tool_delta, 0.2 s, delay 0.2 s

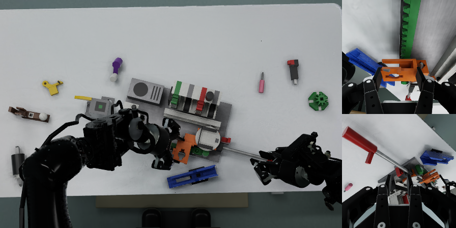R 240 1135 115, -49 82 30, -76 -24 -60, 33. L 21 1185 143, 49 87 -11, 24 -1 97, 62. Camera 1243, 0 98 21, 100 0 0

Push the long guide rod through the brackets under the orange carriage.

R520488481493479554499 L500500500500500500460
